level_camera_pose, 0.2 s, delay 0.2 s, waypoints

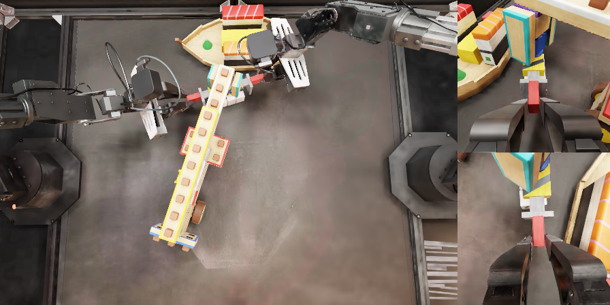R 77 623 257, -48 87 -14, -30 -1 95, 12. L -93 622 203, 83 49 26, 29 0 -96, 12. Camera 697, 0 99 13, 100 0 0
R519656314452587486470499595012 L477656301583549526529500404012

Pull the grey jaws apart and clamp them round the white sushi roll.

R520660314452587486472500596005 L476659301583550525529500404004
